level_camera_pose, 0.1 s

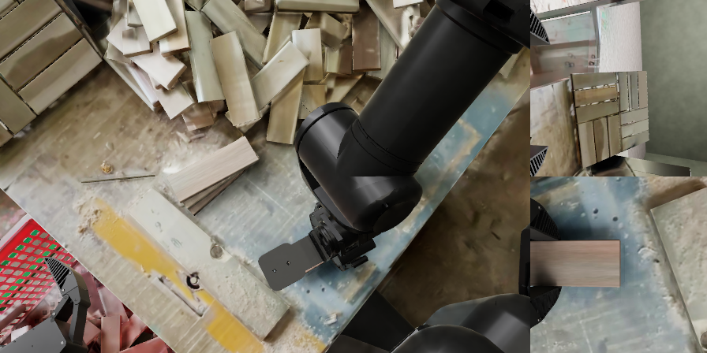R 105 800 99, -1 100 1, -49 -1 87, 47. L -325 650 40, -53 25 81, 83 0 55, 94. Camera 825, 0 97 25, 100 0 0
R526700275499600501451499587047 L419662260447525581583500555094

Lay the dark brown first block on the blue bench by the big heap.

R526702275500600501451499587003
